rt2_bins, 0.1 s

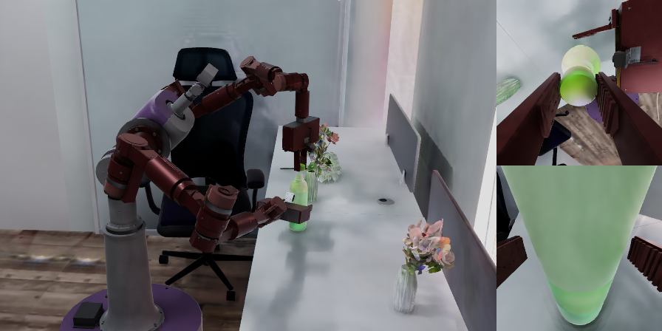R 641 -37 94, 41 89 -22, 91 -42 -1, 92. L 648 -29 238, 0 0 -100, -56 -83 0, 29. Base. Camera 597 -1853 902, -7 94 -34, 100 7 0

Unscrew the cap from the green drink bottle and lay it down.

0 116 104 127 128 129 128 1 128 128 128 128 128 128 255 128 128 128
